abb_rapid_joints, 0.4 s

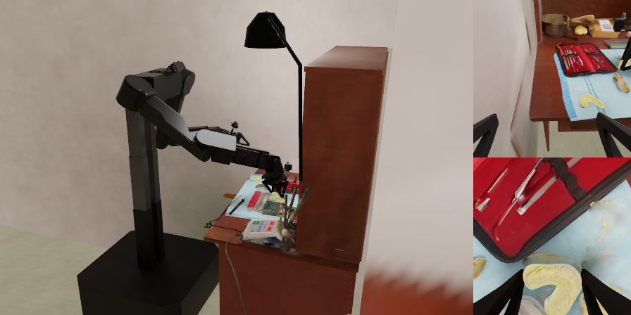R joints -59 2 67 -32 -46 31 57, 578 -6 16, 12 22 -97, 87 -49 0, 59. L joints -22 -6 3 123 5 1 -31, 333 241 124, 93 3 -35, 2 -100 -2, 100. Camera 1010 -1656 804, -33 88 -34, 93 35 0
T_ROB_R: MoveAbsJ [-58.7,2.2,67.2,-31.9,-46.2,30.7,56.9], vmax, fine, tool0;
T_ROB_R: g_MoveTo 59.0;
T_ROB_L: MoveAbsJ [-22.1,-5.8,3.0,122.8,5.3,1.3,-31.5], vmax, fine, tool0;
T_ROB_L: g_MoveTo 99.5;

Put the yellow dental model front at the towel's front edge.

T_ROB_R: MoveAbsJ [-60.0,3.8,65.2,-37.1,-48.9,29.4,63.0], vmax, fine, tool0;
T_ROB_R: g_MoveTo 18.4;
T_ROB_L: g_MoveTo 99.3;
